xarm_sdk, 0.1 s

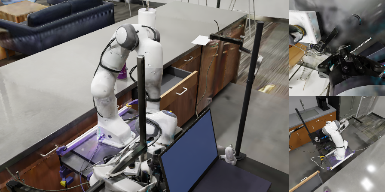R -161 -439 -49, -37 -7 -93, 49 -86 -13, 26. Camera -980 -1005 1029, 68 52 -52, 61 -79 0
arm.set_servo_cartesian([-160.7, -439.3, -49.4, -171.7, 20.8, 32.3])
arm.set_gripper_position(254)

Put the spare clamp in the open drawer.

arm.set_servo_cartesian([-157.1, -437.9, -40.8, -171.7, 20.7, 32.3])
arm.set_gripper_position(1)
